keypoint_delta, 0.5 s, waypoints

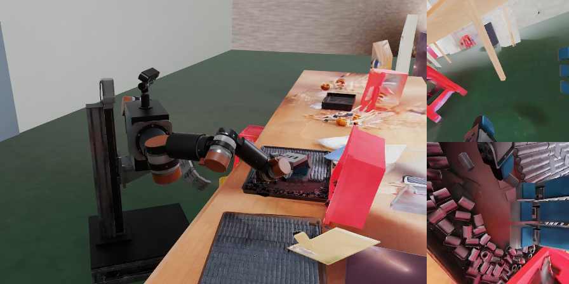R 357 813 1720, 8 100 5, -97 9 -25, 5, tips -99 -70 133, -90 -97 126, -54 -94 103, -29 -110 99. L -103 1155 2517, 76 38 53, 55 7 -83, 144, tips -104 36 147, -157 204 127, -126 221 126, -95 234 127. Base. Head -33 30. Camera 854, 0 34 94, 100 0 0

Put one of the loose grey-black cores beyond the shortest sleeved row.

R507506519499500498507500501t500500500i500500500m500500500r500500500 L500500500503500496498500504t500500500i500500500m500500500 B500500499
